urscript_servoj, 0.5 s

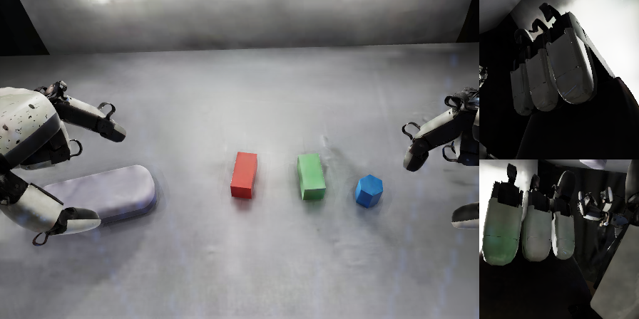R joints -57 -52 69 -21 56 -20, 400 -160 109, -21 59 -78, -82 -53 -19, 57, tips 16 107 83, 16 26 89, 22 76 16, 40 75 8, 57 72 -1. L joints 65 -44 55 -13 -60 42, 412 217 130, -3 -84 -54, 94 -21 28, 80, tips 29 -120 77, 32 -14 80, 18 -74 12, 32 -73 -2, 46 -74 -15. Camera 168 42 497, 58 4 -81, 0 -100 -5
servoj([-0.9973, -0.9127, 1.1993, -0.3613, 0.9700, -0.3545]) # right
rq_move(102) # right
set_thumb([0.016, 0.107, 0.083]) # right
set_index([0.016, 0.026, 0.089]) # right
set_middle([0.022, 0.076, 0.016]) # right
set_ring([0.040, 0.075, 0.008]) # right
set_little([0.057, 0.072, -0.001]) # right
servoj([1.1426, -0.7738, 0.9678, -0.2189, -1.0551, 0.7272]) # left
rq_move(38) # left
set_thumb([0.029, -0.120, 0.077]) # left
set_index([0.032, -0.014, 0.080]) # left
set_middle([0.018, -0.074, 0.012]) # left
set_ring([0.032, -0.073, -0.002]) # left
set_little([0.046, -0.074, -0.015]) # left

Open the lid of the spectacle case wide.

servoj([-0.7319, -1.0233, 1.1972, -0.7354, 0.6956, -0.2395]) # right
rq_move(156) # right
set_thumb([0.017, 0.100, 0.082]) # right
set_index([0.018, 0.035, 0.088]) # right
servoj([1.2497, -0.7793, 1.0332, -0.3698, -0.9962, 0.6848]) # left
rq_move(45) # left
